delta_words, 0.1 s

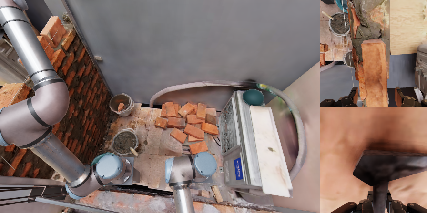R 49 1472 -498, -45 89 -10, 20 -1 -98, 24. L -694 496 648, 0 97 25, -99 -3 14, 66. Camera 1615, -1 87 49, 100 1 0

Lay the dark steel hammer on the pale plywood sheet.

R down 7 near 1 open 27 L right 0 close 1
